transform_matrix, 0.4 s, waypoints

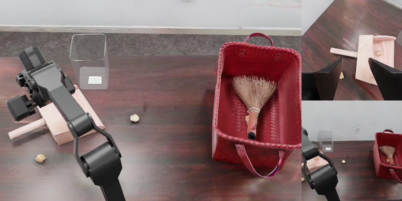R 427 151 161, 40 28 -87, 36 -92 -13, 51. Camera -287 37 1074, 55 -18 -81, -31 -95 0
matrix: 0.842 0.359 0.402 0.427 0.261 -0.924 0.278 0.151 0.472 -0.129 -0.872 0.161; gripper: 0.051

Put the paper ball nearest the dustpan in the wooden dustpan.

matrix: 0.807 0.388 0.445 0.308 0.336 -0.922 0.195 0.186 0.486 -0.008 -0.874 0.054; gripper: 0.052
